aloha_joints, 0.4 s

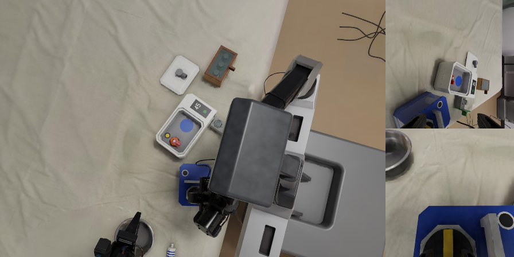R joints 74 140 -105 32 -39 50, 209 118 128, 42 12 -90, 26 -97 0, 24. L joints 4 104 -90 61 -51 4, 346 219 274, 1 -76 -64, -1 -64 76, 46. Camera 235 71 1062, 5 -17 -98, -96 -28 0
[0.063, 1.807, -1.578, 1.058, -0.888, 0.076, 0.48, 1.287, 2.447, -1.837, 0.559, -0.687, 0.871, 0.26]

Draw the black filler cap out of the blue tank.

[0.063, 1.807, -1.578, 1.058, -0.888, 0.076, 0.49, 1.279, 2.468, -1.832, 0.535, -0.677, 0.866, 0.27]
